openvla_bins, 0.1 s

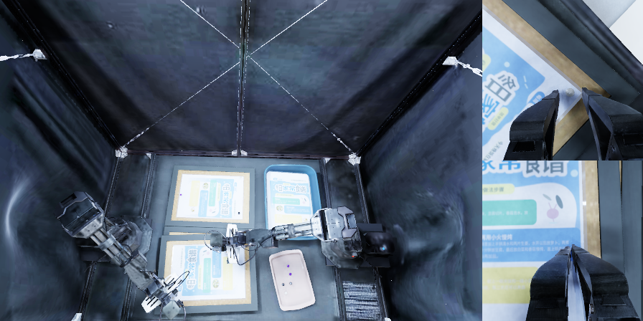R -92 368 1153, -61 37 70, -3 -90 44, 0. L -268 532 1053, 21 64 74, -71 62 -33, 25. Camera 1238, 3 -44 -90

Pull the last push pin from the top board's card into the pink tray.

128 128 128 128 128 128 0 128 129 129 128 128 128 103
